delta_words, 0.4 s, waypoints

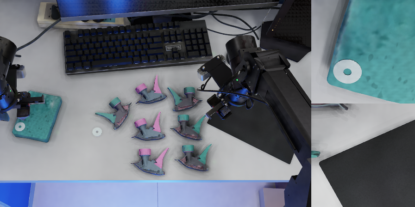R 234 765 380, -1 99 17, 77 -10 63, 44. L -287 781 332, -1 100 -1, 99 1 12, 32. Camera 870, 6 90 44, 100 -7 0

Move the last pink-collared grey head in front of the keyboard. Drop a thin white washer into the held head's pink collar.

R right 152 up 8 near 10 cw 1 tipright 4 open 1 L right 0 tipaway 0 open 1
